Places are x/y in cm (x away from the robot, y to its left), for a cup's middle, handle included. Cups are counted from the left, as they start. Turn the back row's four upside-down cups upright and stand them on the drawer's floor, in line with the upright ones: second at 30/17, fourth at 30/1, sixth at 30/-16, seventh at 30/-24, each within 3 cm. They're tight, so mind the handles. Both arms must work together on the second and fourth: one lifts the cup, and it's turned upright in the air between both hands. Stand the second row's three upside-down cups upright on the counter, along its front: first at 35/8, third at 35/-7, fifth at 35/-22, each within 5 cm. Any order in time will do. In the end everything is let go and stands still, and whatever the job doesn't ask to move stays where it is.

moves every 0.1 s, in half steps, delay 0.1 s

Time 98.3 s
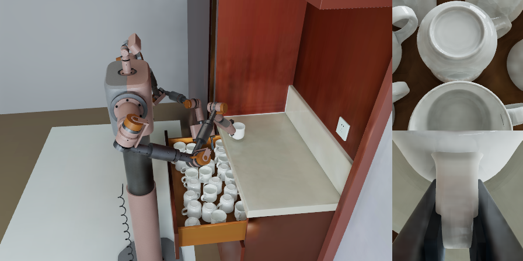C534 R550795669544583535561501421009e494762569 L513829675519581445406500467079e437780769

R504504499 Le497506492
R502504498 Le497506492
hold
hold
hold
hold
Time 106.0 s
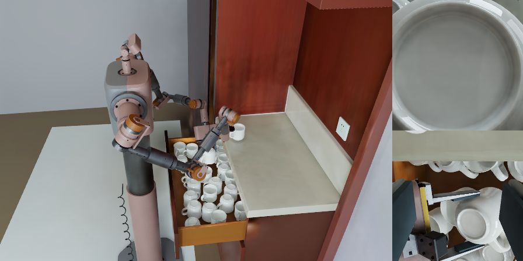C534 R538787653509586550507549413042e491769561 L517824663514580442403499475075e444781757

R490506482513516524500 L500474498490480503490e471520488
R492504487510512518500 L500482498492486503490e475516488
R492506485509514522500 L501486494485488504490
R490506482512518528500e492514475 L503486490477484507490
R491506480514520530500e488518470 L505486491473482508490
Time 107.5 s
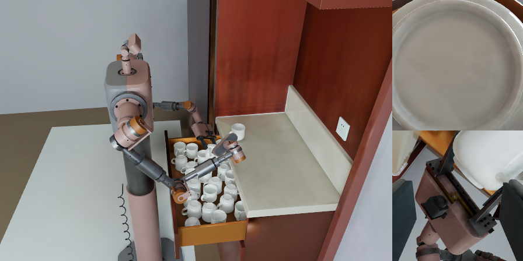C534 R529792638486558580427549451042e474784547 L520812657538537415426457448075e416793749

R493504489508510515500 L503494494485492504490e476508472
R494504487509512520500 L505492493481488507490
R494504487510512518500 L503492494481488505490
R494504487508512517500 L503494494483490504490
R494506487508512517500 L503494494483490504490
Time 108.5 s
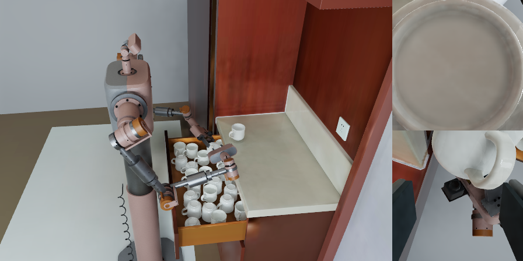C534 R527793633488541590408530474042e461790545 L522808654551516415438438451075e405796738

R495504491505506511500 L503496496492496503490e495500503
R497502493505504509500 L503496496492496503490e497500508
R497502495503504507500 L500498498492496501490
R499500496503504505500 L498498498494496501490
R498502498503504507500 L500500498495496503490
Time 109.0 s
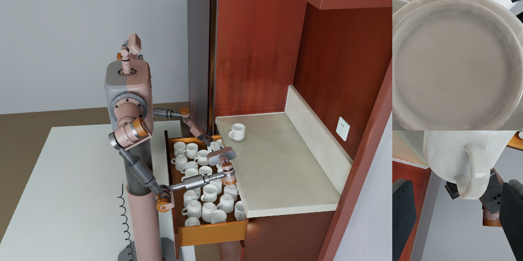C534 R526794631490538592405523480042e458791543 L523806654554510417441434454075e403796737

R498502498503504507500 L500498498496498501490e499500506
R497502495503504507500 L500498498494498501490e501500510
R497500495503504507500 L502498498494496501490
R499500496503504505500 L500498498494496501490
R499500496503504505500 L500498498493498503490
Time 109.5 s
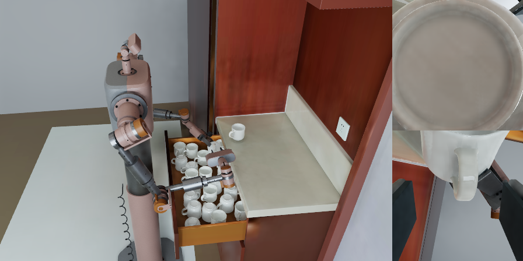C534 R525795630491535593403518484042e455792543 L523806653557507418443431455075e402796737

R497502495503504507500 L500498498493498503490
R498502498503504507500e492504489 L500498498496496501490
R498500498501504506500e492504487 L502496498494496501490e499500508
R497502495501504506500 L500496498494498501490e500500512
R498502498
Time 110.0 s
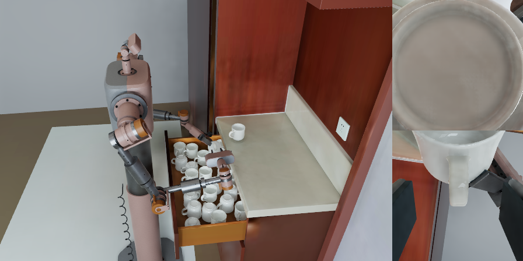C534 R525795629493532595402513488042e453793542 L524805653560503420446427457075e400796735

R498502498
hold
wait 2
R499500518510500501494
R497500534518500501494
R497502538518500503500
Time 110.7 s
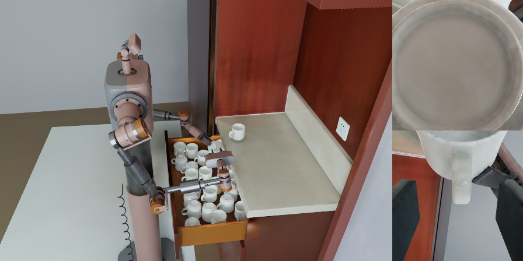C534 R525794631494527596401513490038e451793543 L523805653559503420446427458075e401796736

R495504536514498504500
R496502526508498503500
R497502520
R499502520502500500500e501500494
R499502518e501502490
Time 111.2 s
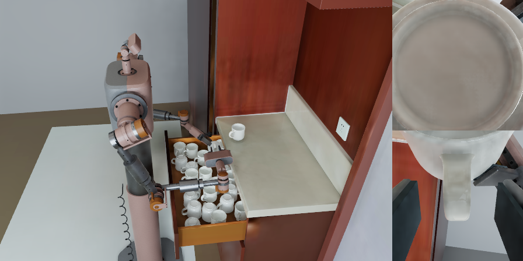C534 R524795638492518598401512490038e450793548 L523805653559503420446427458075e401796736

R498504512
R499502510
R499502510
R498502512
R498502512
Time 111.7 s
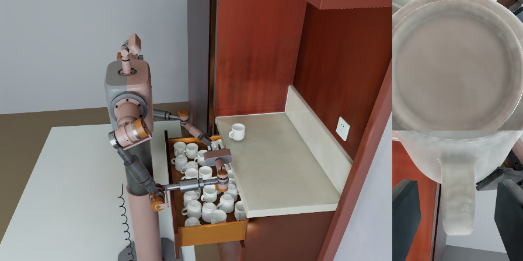C534 R524796641492518598401512490038e450793548 L523805653559503420446427458075e401796736

R499500508500500498463e502502488
R499500504500500498463e502502486
R498502500500500500484
R500500500500500500492
R500500500500500500492
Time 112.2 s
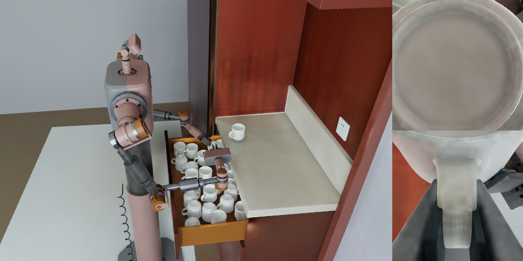C534 R523796643492518598401512490009e450793547 L523805653559503420446427458075e400796736

R500500500500500500492
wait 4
L500500500500498500514
L500500500500498500505
hold
hold
hold
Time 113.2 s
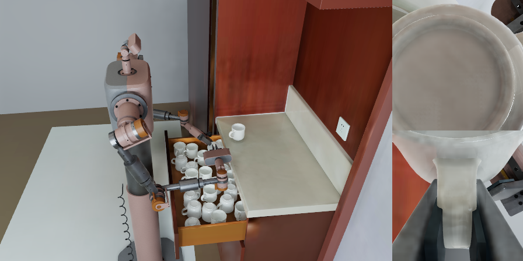C534 R523797643492518598401512490009e450793547 L523805653560502420446427458080e400796736

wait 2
L495500509
L487500518
L483498522
L485500520
L483504520504502501500
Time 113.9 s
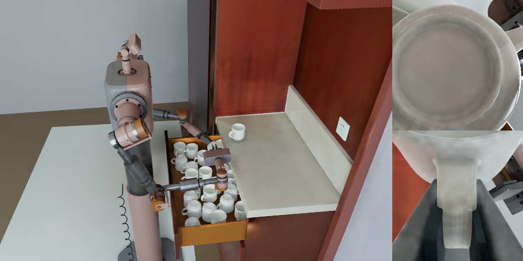C534 R523797643492518598401512490009e451793547 L521804656560502420446427458079e398796738

Re504500484 L481508520508502499500
R499488496493492489492e526496475 L479508517508502499500
R497478492487484478492 L479506517508500501500
R501482494492488483492 L488504510
R501482496491488480492 L494506499508502497500
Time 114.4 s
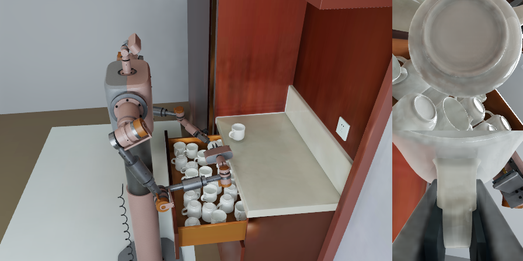C534 R523794642488524596403520483009e456792543 L517805661559506420446429455079e394795743

R499478494487482476492 L495510495512504498500
R501482496492488483492 L497506495508502499500
R503484496492490483492 L497508492510502499500
R503480494488484474492 L498512488514502500500
R505478493486480470492 L498512486516502498500
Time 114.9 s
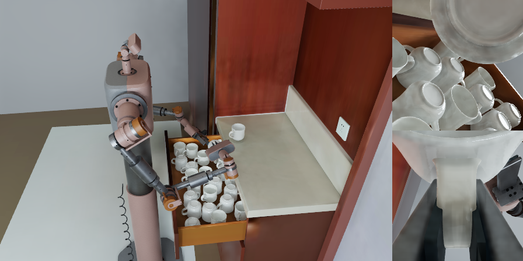C534 R522790641481535592412535468009e465789541 L515808659558514420446433449079e394795745

R507478493486480470492 L498512484516502498500
R511482493488482468492 L499512482516504498500
R513484494488482468492 L499512482516504498500
R513486494486484470492 L500512484514502498500
R515488494488484468492 L501512482514502498500
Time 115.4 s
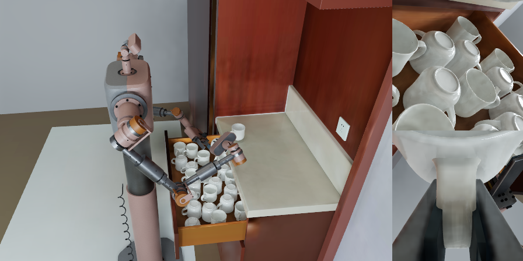C534 R525785639478552583432552449009e477783540 L515812656556526421444442441079e395796741

R517490494488482468492 L501512482516502498500
R519492495486482468492 L501512482516504498500
R519494495488484468492 L499512482516504498500
R519496495488484468492 L500512484516502498500
R521496495486484468492 L500512484514502500500e512502490
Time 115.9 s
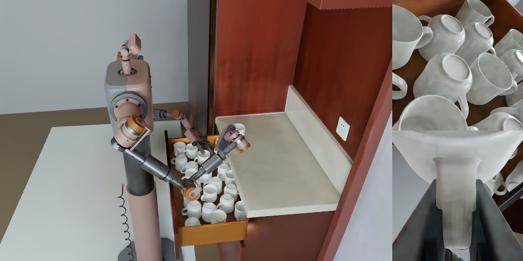C534 R529783637483567573459562433009e487776539 L515816651554537424442452435079e397796734

R521496497486484468492 L501512482514502500500e515502496
R521500495486484470492 L499512480516504498500
R521500495486484470492 L498512484516504498500
R521502495486484468492 L501510482516502498500
R521502495486484468492 L501512482516502498500e519500497
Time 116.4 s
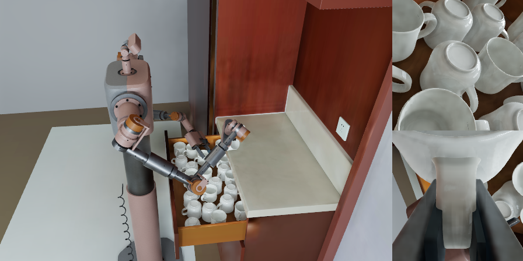C534 R535783636494579562489561421009e494770538 L515819647553547429440462430079e400797730

R523502493486484470492e511488506 L499512482514504500500e525500508
R523504495486484470492e509490507 L498514484516504498500
R521504497486484470492 L500514484516502498500
R521504497486482470492 L501512482516504498500e524500499
R523506495484484469492 L499512482516504500500e533498509
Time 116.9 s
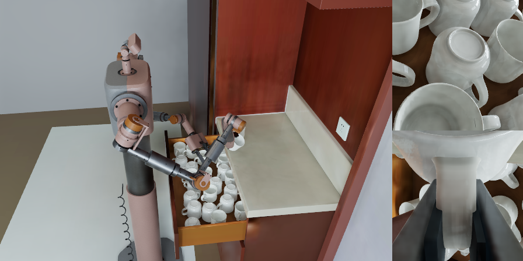C534 R541783634509585551519549415009e498766539 L515823642551557436438472426079e404797726

R523506493484484469492e501498504 L499512482516504498500
R521506493484484467492e497504506 L500512484516504498500
R521506497486484470492 L501512482516502498500e531498498
R521508497486482470492 L501512482516502498500e534496505
R521508495484484469492 L499512482516506498500
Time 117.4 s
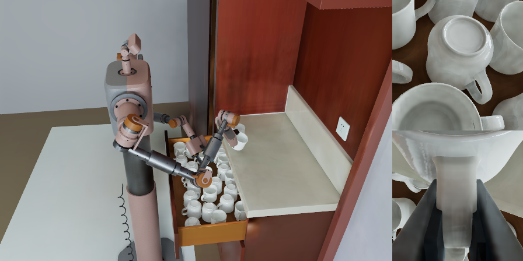C534 R546785633526587542544528415009e499765539 L515826638550565443437483425079e411797725

R521510493484484469492e494508501 L500514484516504500500
R521510495486484472492e488514502 L500512484514502500500
R512508498492492485492 L500506488508502499500e520498501
R506512501497496493492 L499502494504500499500e521498511
R508516501497496495492 L501504496506502499500
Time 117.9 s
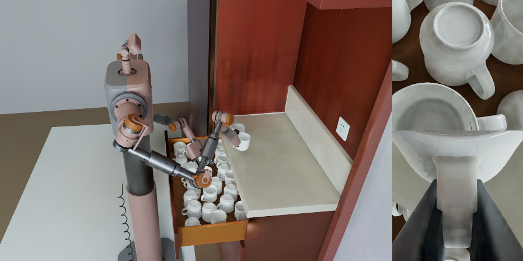C534 R551786631540584536558507419009e498766538 L514829634549571450435492425079e416796723

R508518499497496495492e485516506 L501504496
R508516499499498496492e482520510 L501502496504500499500
R506514501499500496492
R506514501 L499502496
R506512501498496498492 L501502496502502500500
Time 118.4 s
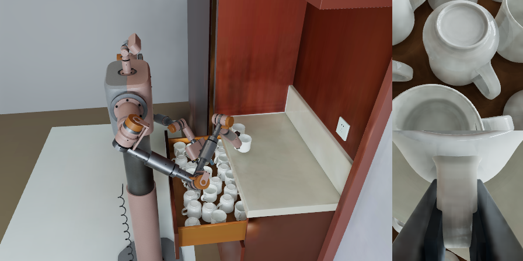C534 R554790631543583535559503419009e496769539 L515830634550573453434495425079e418796723

R504510501 L501502496e514498504
R504510501499498496492e487512504 L498502498504500501500
R502508500e487514508
R500508502 L500502498
R500508502 L501502496
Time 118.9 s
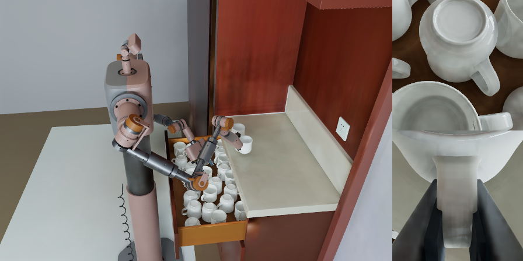C534 R555792631545583534561500420009e494771539 L514831634549574454434497425079e420795723

R500508502 L501502496502500500500
R500508500 L500502498504502501500
R500508500
R502506500 L500502498
R500506502e491508507 L500502498502500498500
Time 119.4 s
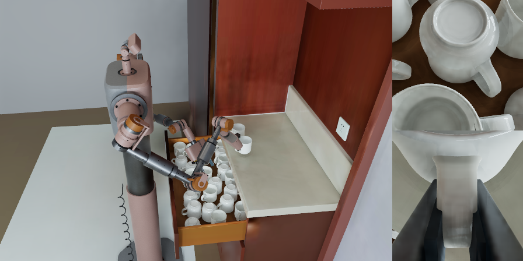C534 R555793631545582535561500421009e493771539 L515831633548575455434498425079e420795722

R500508502e489510507 L500502498
R500506502 L499502496502500500500
R500506500
R502506500 L500502498504500501500
R502506500
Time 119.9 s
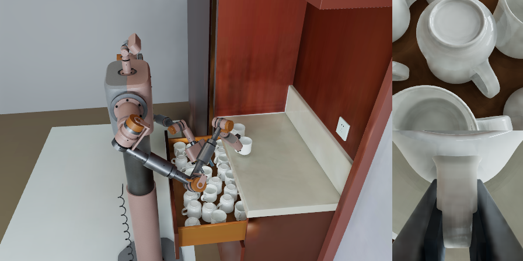C534 R555795631545583535561500421009e492773540 L514831633548576456434499425079e421795721

R500506502 L501502496
R500506502 L500502498502500498500
R500506500
R500504500
hold
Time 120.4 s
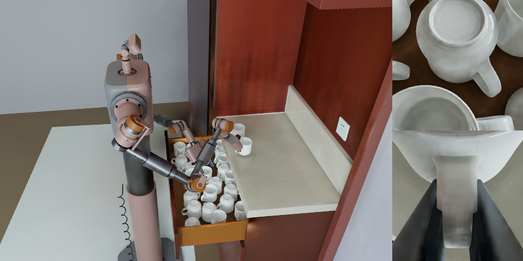C534 R555795632545583535561501421009e491773540 L515832632549576457433501425079e421795720

hold
hold
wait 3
L505510495
L510520489
L512524490
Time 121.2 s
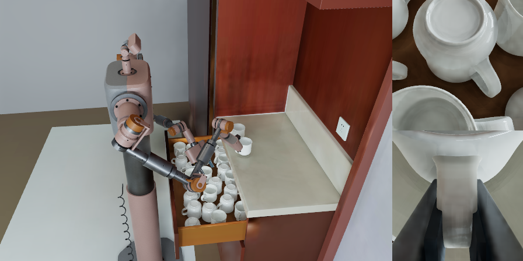C534 R555796632545582535561500421009e491773540 L515833631548576457433501426079e421795720

L511518492
L511518492
L512522490
L512524490
L512524490e518494499
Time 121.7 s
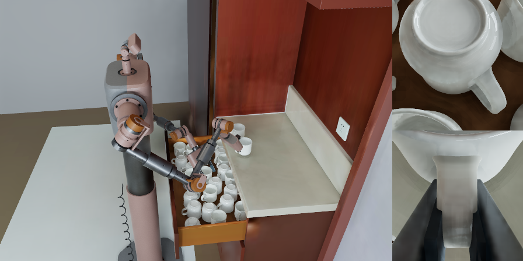C534 R555796632545582535561500421009e491773540 L517839628548576457433501426079e423794718

L514524490e520494499
L510514497
L509516495
L512520490
L512518490
